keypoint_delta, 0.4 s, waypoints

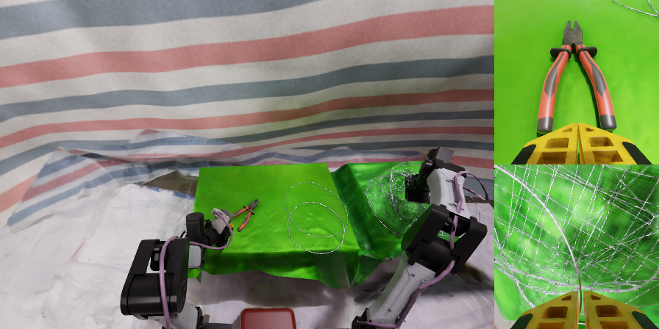R 605 679 471, 29 91 29, -24 36 -90, 3. L -75 768 397, 57 50 65, 75 -1 -66, 0. Camera 790, -1 73 68, 100 1 0

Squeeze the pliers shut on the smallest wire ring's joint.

R528515485502515438494506448 L500499500501503498501503499
